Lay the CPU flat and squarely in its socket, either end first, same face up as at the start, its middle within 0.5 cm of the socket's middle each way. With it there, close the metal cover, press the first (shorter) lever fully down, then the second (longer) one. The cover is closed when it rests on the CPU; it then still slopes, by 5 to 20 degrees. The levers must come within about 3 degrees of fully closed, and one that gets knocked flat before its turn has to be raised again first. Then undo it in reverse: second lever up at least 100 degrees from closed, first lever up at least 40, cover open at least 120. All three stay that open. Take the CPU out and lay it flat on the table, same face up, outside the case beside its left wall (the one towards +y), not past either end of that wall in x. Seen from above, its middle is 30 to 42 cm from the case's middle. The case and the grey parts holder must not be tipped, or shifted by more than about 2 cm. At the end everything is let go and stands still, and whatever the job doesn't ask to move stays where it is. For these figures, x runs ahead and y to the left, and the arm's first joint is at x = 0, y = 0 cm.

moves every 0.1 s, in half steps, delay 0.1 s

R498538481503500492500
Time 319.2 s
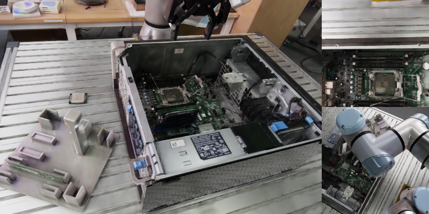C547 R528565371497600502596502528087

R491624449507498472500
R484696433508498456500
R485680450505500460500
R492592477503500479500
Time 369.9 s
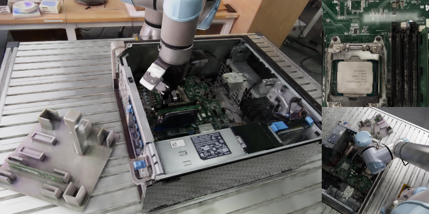C547 R518615359500600500529500404003

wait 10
R500488500
R501476502
R504466503
R505466502
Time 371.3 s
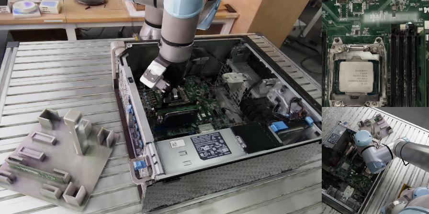C547 R519611359500600500529500404003

R508468503
R510470502
R511470504
R513470505
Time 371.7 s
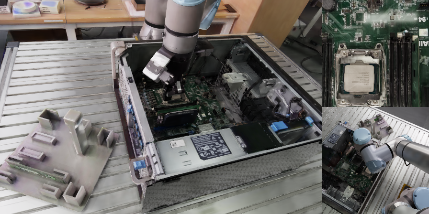C547 R520606360500600500529500404002

R516470506
R518472505
R519474507
R520474506
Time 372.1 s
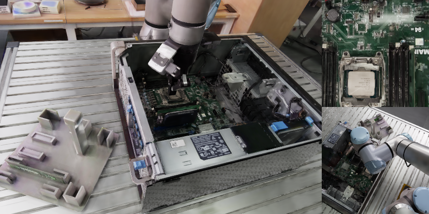C547 R523601360500600500529500404002

R523476507
R523478507
R526480508
R526480508
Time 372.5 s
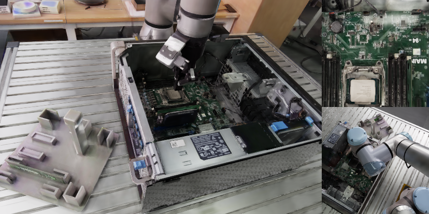C547 R527597362500600500529500404002

R528482509
R528484509
R529486511
R529488511
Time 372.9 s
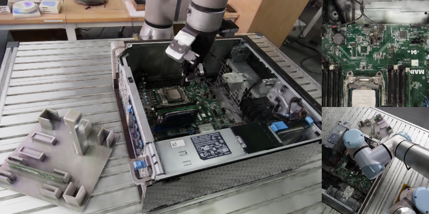C547 R532594363500600500529500404002

R531490510
R528492509
R520496506
R519496507
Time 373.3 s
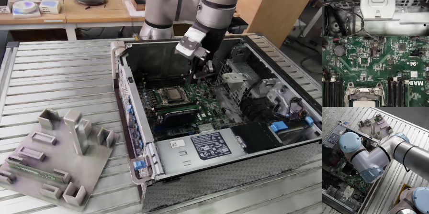C547 R537593365500600500529500404002

R519498507
R521498508
R513498505
R511500506
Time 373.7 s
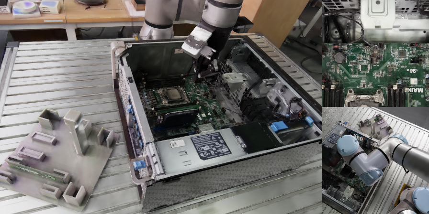C547 R540592366500600500529500404002

R513500505
R516500506
R513500505
R509500505
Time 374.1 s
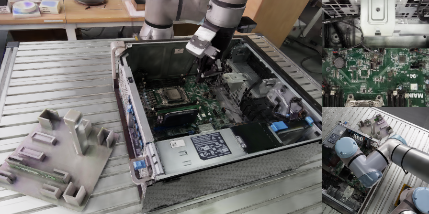C547 R543592366500600500529500404002

R509500505
R511502504
R511502504
R508502503
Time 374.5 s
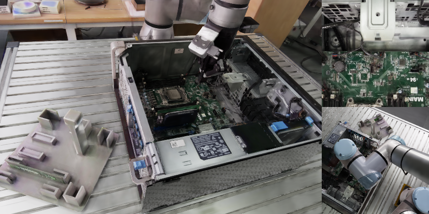C547 R544593367500600500529500404002

R508502503
R508502503
R508502503
R505502502
